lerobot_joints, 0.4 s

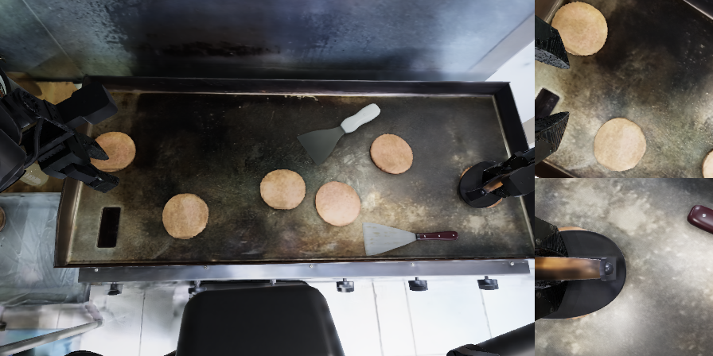R joints -89 -74 98 -42 8 -60 70, 380 -636 27, 1 0 -100, 88 47 0, 21. L joints -138 69 -113 -126 65 84 -47, 375 292 170, 9 -15 -98, -86 -50 0, 52. Camera 150 1 801, 31 -5 -95, -2 -100 5
{"right_j1.pos": -88.6, "right_j2.pos": -74.4, "right_j3.pos": 97.6, "right_j4.pos": -41.9, "right_j5.pos": 7.6, "right_j6.pos": -60.0, "right_j7.pos": 69.6, "right_grip.pos": 22, "left_j1.pos": -138.0, "left_j2.pos": 68.6, "left_j3.pos": -113.0, "left_j4.pos": -125.7, "left_j5.pos": 65.5, "left_j6.pos": 84.0, "left_j7.pos": -47.0, "left_grip.pos": 55}

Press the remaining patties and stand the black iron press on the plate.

{"right_j1.pos": -88.1, "right_j2.pos": -74.3, "right_j3.pos": 97.9, "right_j4.pos": -41.7, "right_j5.pos": 7.8, "right_j6.pos": -60.3, "right_j7.pos": 69.7, "right_grip.pos": 0, "left_j1.pos": -138.0, "left_j2.pos": 68.6, "left_j3.pos": -113.0, "left_j4.pos": -125.7, "left_j5.pos": 65.5, "left_j6.pos": 84.0, "left_j7.pos": -47.0, "left_grip.pos": 55}
